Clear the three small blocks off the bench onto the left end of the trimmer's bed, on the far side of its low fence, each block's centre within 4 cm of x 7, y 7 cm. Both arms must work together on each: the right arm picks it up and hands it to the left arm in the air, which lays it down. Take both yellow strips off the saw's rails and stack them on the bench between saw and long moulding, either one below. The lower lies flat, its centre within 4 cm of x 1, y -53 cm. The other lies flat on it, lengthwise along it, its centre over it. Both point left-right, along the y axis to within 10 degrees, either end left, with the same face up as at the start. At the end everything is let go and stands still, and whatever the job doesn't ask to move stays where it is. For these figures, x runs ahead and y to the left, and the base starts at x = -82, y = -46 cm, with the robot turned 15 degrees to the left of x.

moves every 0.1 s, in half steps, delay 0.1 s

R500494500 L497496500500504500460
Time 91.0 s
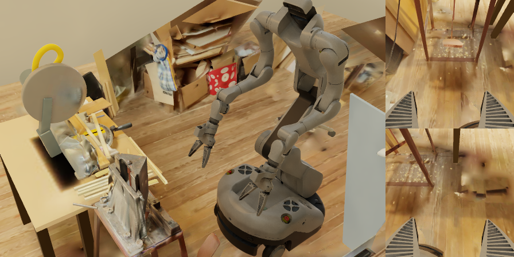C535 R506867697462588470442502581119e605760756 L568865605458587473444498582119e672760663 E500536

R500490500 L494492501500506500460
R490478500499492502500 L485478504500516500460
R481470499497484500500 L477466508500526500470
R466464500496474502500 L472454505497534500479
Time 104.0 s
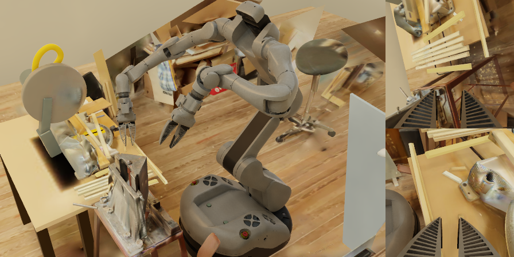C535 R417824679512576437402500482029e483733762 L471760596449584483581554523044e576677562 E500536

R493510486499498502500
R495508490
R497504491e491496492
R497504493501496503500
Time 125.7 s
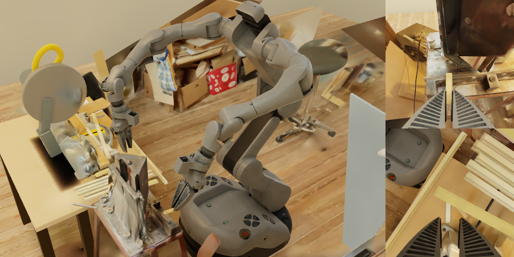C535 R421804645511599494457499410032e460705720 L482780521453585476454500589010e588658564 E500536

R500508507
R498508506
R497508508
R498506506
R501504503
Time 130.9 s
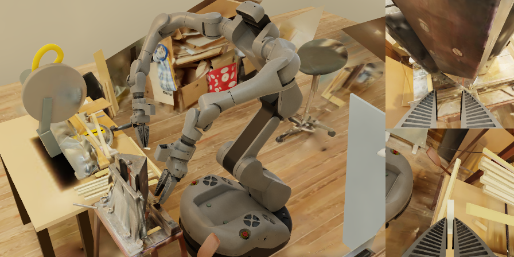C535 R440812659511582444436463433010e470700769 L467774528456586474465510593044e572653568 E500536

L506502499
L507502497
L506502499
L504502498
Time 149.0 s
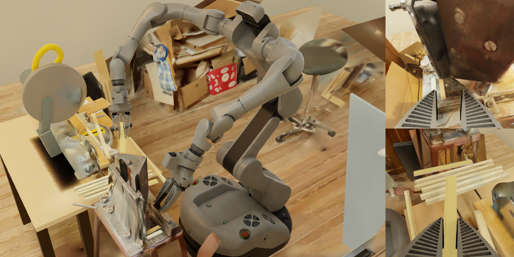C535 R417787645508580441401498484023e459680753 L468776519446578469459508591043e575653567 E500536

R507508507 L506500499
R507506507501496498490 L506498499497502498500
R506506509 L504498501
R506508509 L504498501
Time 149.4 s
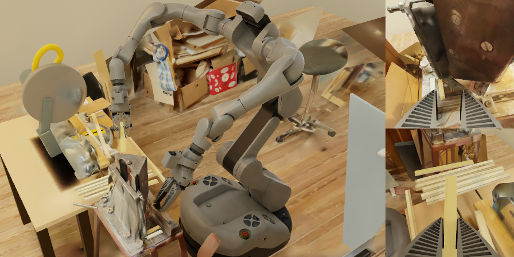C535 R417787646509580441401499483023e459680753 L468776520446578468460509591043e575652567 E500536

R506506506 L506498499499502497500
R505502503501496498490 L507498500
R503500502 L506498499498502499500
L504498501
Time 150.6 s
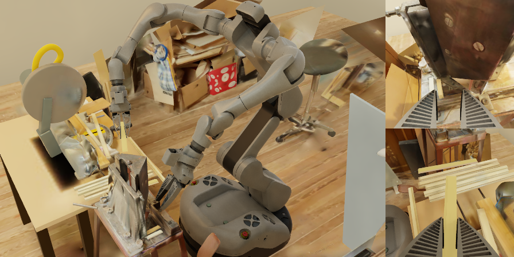C535 R418788647512581442402500480023e459682753 L468775522447579468462511592043e576651567 E500536

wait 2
R502516504499496502490e500508500
R514554519499488502490e500532500
R534600539500480500490e503556499
R554622552501476498490e506570502
R565618557501478498490e511566505
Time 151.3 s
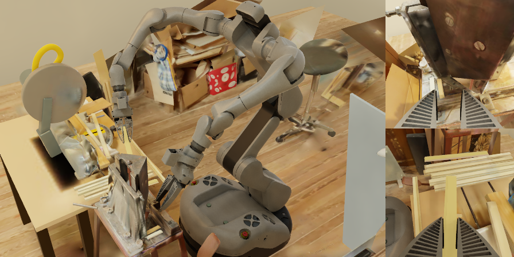C535 R423804654518581444406498467023e460688753 L469775521447579468462511592043e576651567 E500536

R553582544501484496490e508546505
R523536520499494497490e503522502
R504508501
R499498494
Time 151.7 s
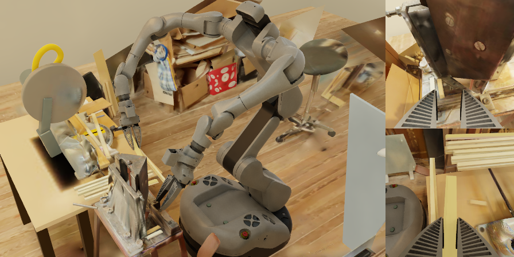C535 R429814660523581446408499461023e461695753 L469774521447579468462511592043e576651567 E500536

R501498496
R501498496
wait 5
R497508498
R494518494
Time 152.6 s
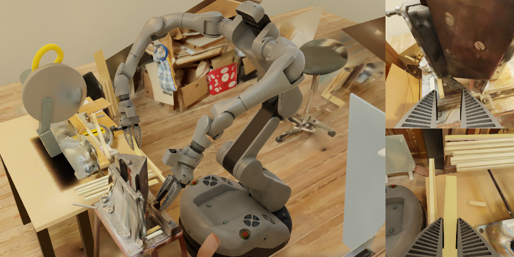C535 R429814659523581445408499461023e461696752 L469775521447579468462511592043e576651567 E500536

R491524496
R492526497
R494526498
R494526498
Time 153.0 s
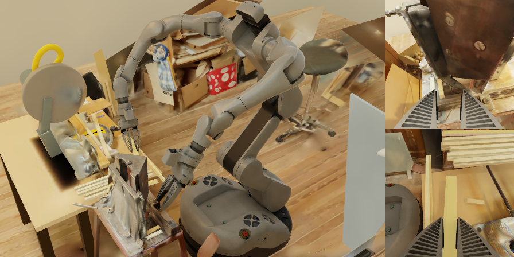C535 R427819658522581445408499461023e461700750 L469775521447579468462511592043e576651567 E500536

R494526498
R497528498
R498524499
R500520500
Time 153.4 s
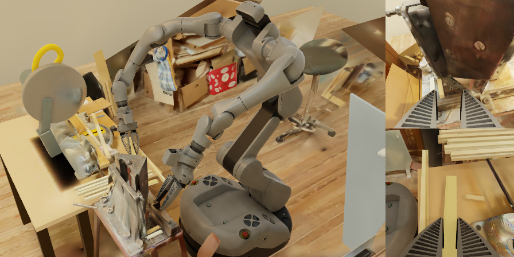C535 R426824658522581445408499461023e461704747 L469775521447579468462511592043e576651567 E500536

R500514500
R501512498
R501508498
R501506498
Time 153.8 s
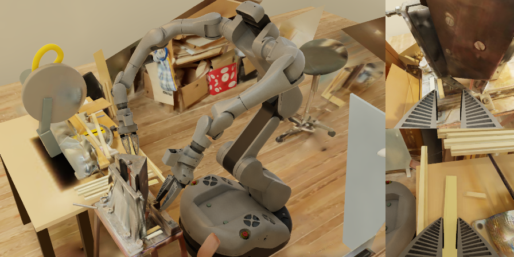C535 R426826658522581446408499461023e461706746 L469775521447579468462511592043e576651567 E500536

hold
hold
R498498499500500500517
R498498499500500500517
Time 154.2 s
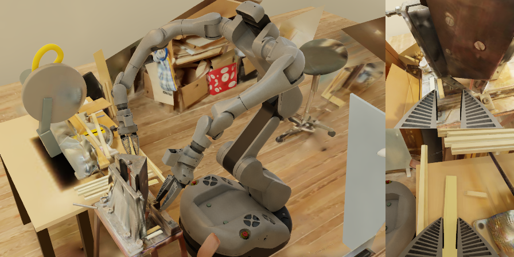C535 R426827658522581446408499461026e461706745 L469775521447579468462511592043e576651567 E500536

R498492499500500500513
R498484499
R498476496501508498500
R497472498503516499500
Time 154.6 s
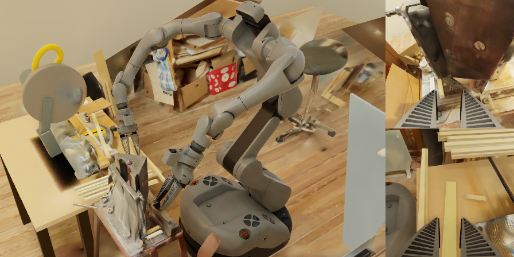C535 R427824657522580445407500462038e461704747 L469775521447579468462511592043e576651567 E500536

R494476491503528499500
R493480488503536499500
R497492491506538499500
R498498489506538499500
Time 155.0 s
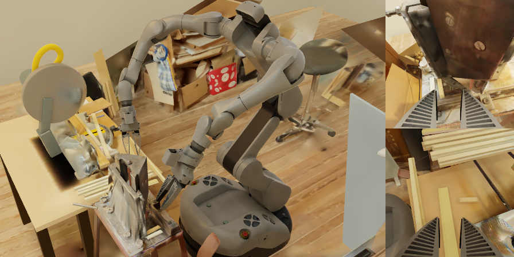C535 R426821654510581443401501485038e461697752 L469775521447579468462511592043e576651567 E500536

R499502490506538499492
R501502491504538498492
R500498486504536498495
R500500486504536498500
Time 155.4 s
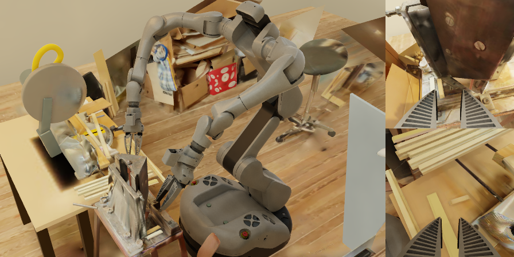C535 R426821651495583444401502513029e462695755 L469775521447579468462511592043e576651567 E500536

R502502487504536498500
R505506489504536498500
R511508490506536499500
R512508489507536497500
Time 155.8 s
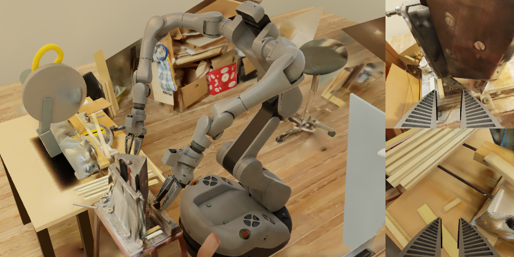C535 R424821647480584449408502540029e461697754 L469775521447579468462511592043e576651567 E500536

R513510487505536496500
R512510489504534498500
R513508492501520498500
R511506490501518498500
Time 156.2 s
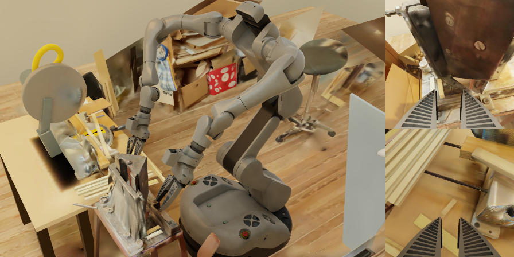C535 R425822645470585457420502560029e460699749 L469775521447579468462511592043e576651567 E500536

R504506491504524498500
R509506487504522498500
R509506489503520499500
R505506492501520498500
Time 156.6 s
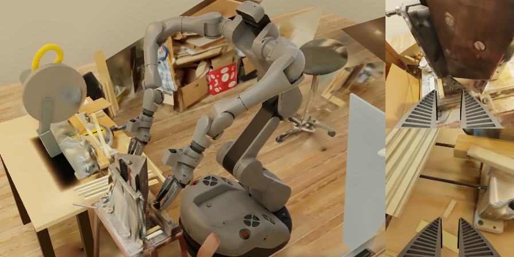C535 R424822643464586464431501573029e460702745 L468775521447579468462511592043e576651567 E500536

R508506491501518498500
R504504493503516499500
R503504495503514499500
R503504495501514498500
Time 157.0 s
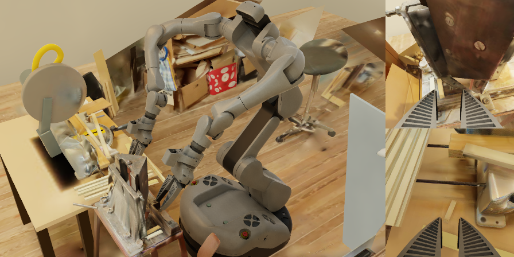C535 R425822641461587470440501580029e460704741 L468775521447579468462511592043e576651567 E500536

R502504497501514498500
R502504497502512501500
R502504497502510501500
R502504497501510498500e495492475
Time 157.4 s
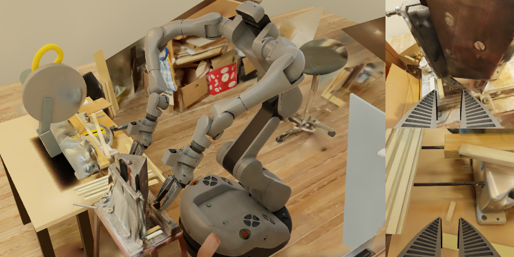C535 R426822640459587474448501585029e460706737 L468775521447579468462511592043e576651567 E500536

R500504500501508498500e493486478
R493494493501508503500
R494494491502514501500
R498500496503516499500
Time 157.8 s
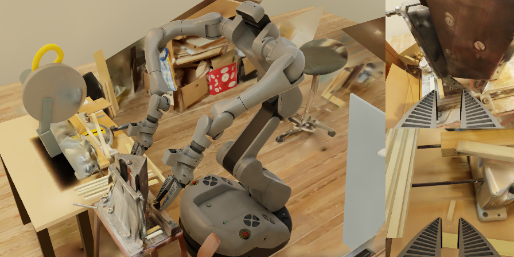C535 R425823640457588478455501589029e459705733 L468775521447579468462511592043e576651567 E500536

R502504497503516499500
R503504499503514499500e496488466
R502504497500514500500e494480462
R492492487499514502500
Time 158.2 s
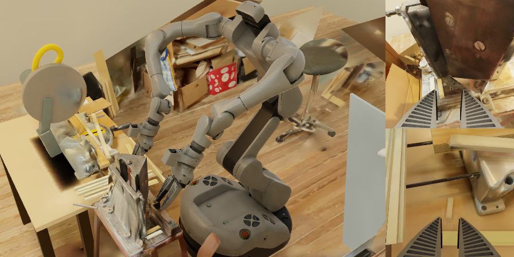C535 R426824640456589484466500594029e459706728 L468775521447579468462511592043e576651567 E500536

R493492488501510503500
R495496497
Re497490491
Re497488493
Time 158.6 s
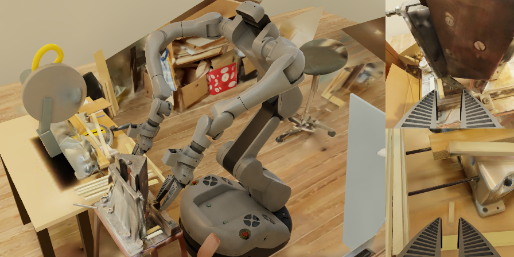C535 R426824639455588486470500595029e459704724 L468775521447579468462511592043e576651567 E500536

R494494498
R496496499
R497498501
hold
hold
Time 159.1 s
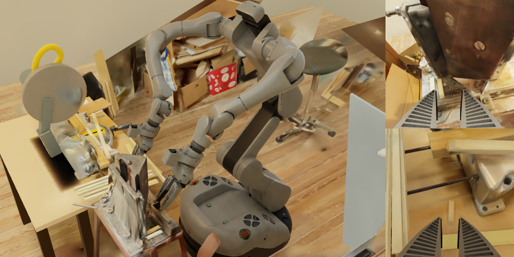C535 R426823638455588486470500595029e459704723 L468775521447579468462511592043e576651567 E500536

hold
hold
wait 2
R497508498
R491514496
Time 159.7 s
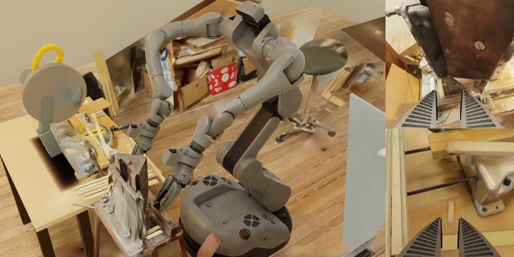C535 R425823638454588486470500595029e459703723 L468775521447579468462511592043e576651567 E500536

R493520500
R499524504e499490480
R502520504e498484477
R492500490499502502500
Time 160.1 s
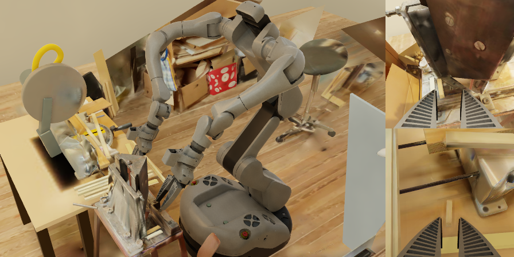C535 R424827639455588486470499595029e459703721 L468775521447579468462511592043e576651567 E500536

R494502494
R498506499
R502508501e497486486
R505508503e495482485
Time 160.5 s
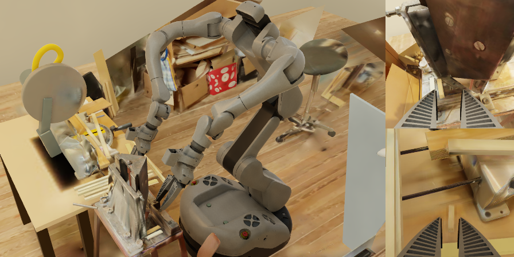C535 R423827638454588487471499596029e459702719 L468774521447579468462511592043e576651567 E500536

hold
hold
R500502500499500497478
R500502500499500497478e498486489
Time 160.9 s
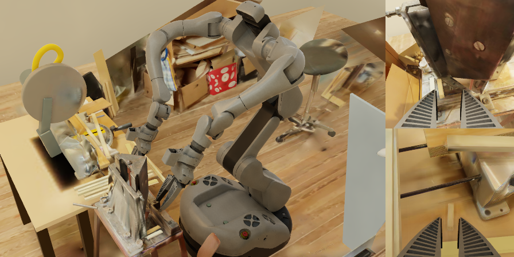C535 R423827638454588486471499596015e458699717 L468774521447579468462511592043e576651567 E500536

R500490500500500500492e495476490
R500474500
R506460502499492504500
R505450508498486506500
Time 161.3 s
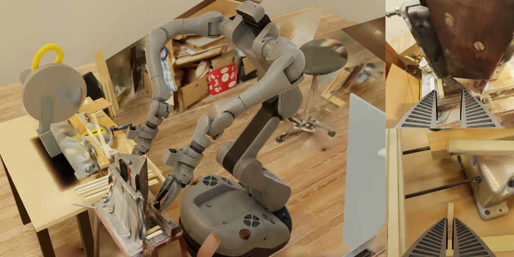C535 R424823638454588485468499595009e458695718 L468774521447579468462511592043e576651567 E500536

R506454506497476512500
R505462503495470518500e490448515
R509476504494466517500e493456510
R509478494494464517500
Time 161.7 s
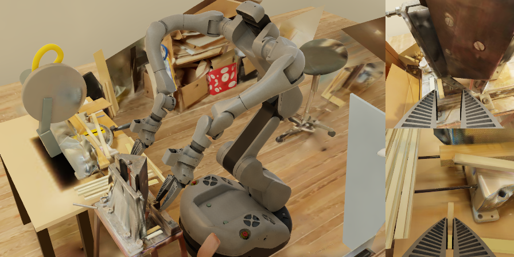C535 R426817640449582473450497587009e456687722 L468774521447579468462511592043e576651567 E500536

R511484498494466517500
R512488500494466517500
R513490502495466518500
R513490502495464518500
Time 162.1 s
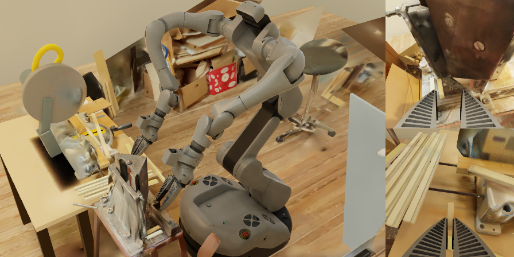C535 R428814640448574457431492572009e455683725 L468774521447579468462511592043e576651567 E500536

R513490502496464517500e499504535
R512490503496466517500e498510547
R507500519497470515500
R507502519496468517500
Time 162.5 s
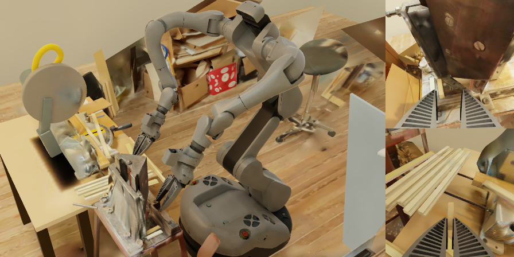C535 R431811640452565441416484552009e455684731 L468774521447579468462511592043e576651567 E500536

R509496508496466517500e503514543
R511498509496468517500e504518553
R502502518498470518500
R504506519498468518500
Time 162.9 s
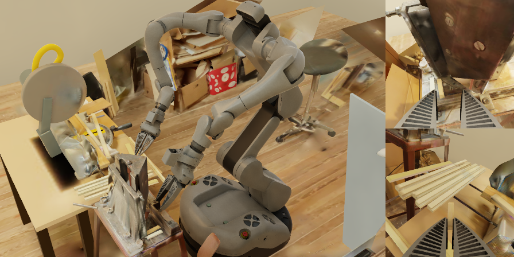C535 R433809641460557428408474530009e456686738 L469774521447579468462511592043e576651567 E500536

R505502508497474512500e508518543
R501506513499482509500e510520547
R497508512501492506500
R495510511
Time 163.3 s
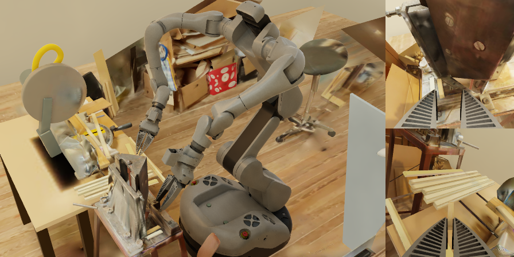C535 R434809642467552422407467517009e457688744 L469774521447579468462511592043e576651567 E500536

R501506503
R502504501
R502506501
R502504501
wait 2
R507492493498496499500e501496506
R530466472497484501500e503486521
R549426446494472506500e507472540
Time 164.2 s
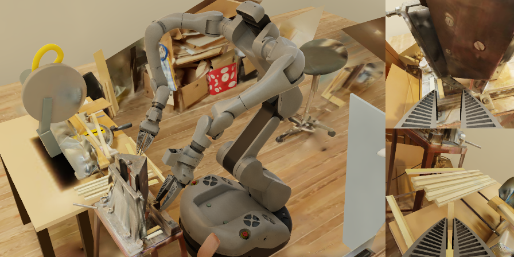C535 R438808640472553420406468512009e458687747 L469774521447579468462511592043e576651567 E500536

R560390434491464511500e513464554
R557370434491458518500e519462562
R547364440491460525500e525466564
R529372452490466530500e527474558
